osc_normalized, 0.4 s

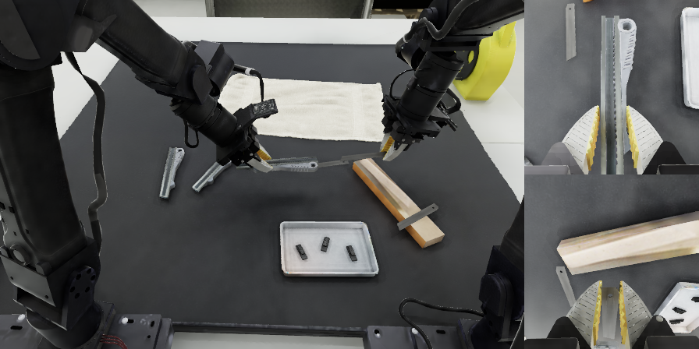R 341 -196 80, -4 25 -97, -98 -20 -1, 13. L 308 35 76, 8 -65 -75, -99 -14 2, 22. Camera -185 19 509, 73 3 -69, 4 -100 0

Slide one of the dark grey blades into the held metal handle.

[-0.016, 0.053, -0.016, -0.001, 0.010, -0.008, 0.84, 0.000, 0.000, 0.000, 0.000, 0.000, 0.000, 1.00]
